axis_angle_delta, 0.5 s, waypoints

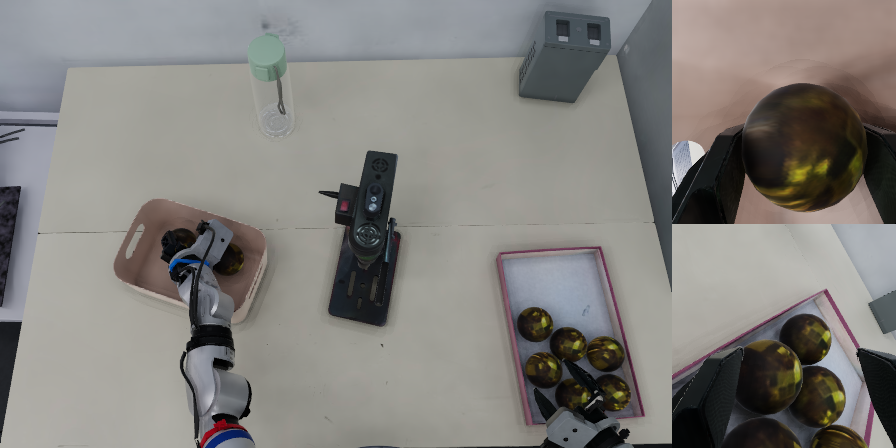R 214 -288 88, 83 42 -37, 54 -48 69, 68. L 447 340 33, 67 38 -63, -28 -66 -70, 57. Camera 55 58 1079, 39 0 -92, 3 -100 1

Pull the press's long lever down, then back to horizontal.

right position: -0.1 0.0 -0.1; rotation: 0.36 0.92 0.15 0.2; gripper: 6.8
left position: 0.7 -0.1 0.9; rotation: 0.13 -0.83 -0.55 1.9; gripper: 5.0
